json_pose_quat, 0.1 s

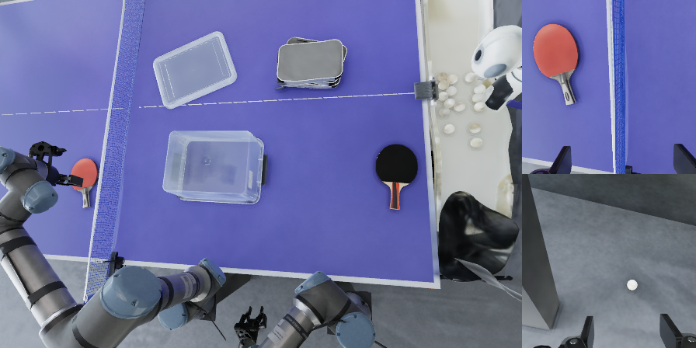R -100 118 436, 68 -4 -73, 15 -97 20, 62. L 429 679 1097, -5 26 -97, 0 -97 -26, 88. Camera 306 -200 1943, 18 21 -96, 4 -98 -20
{"right": {"position": [-0.100, 0.118, 0.436], "rotation": [0.066, 0.924, 0.107, 0.360], "gripper": 0.062}, "left": {"position": [0.429, 0.679, 1.097], "rotation": [0.129, -0.991, -0.001, 0.026], "gripper": 0.088}}

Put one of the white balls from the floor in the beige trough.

{"right": {"position": [-0.067, 0.126, 0.325], "rotation": [0.047, 0.917, 0.073, 0.389]}, "left": {"position": [0.429, 0.679, 1.098]}}
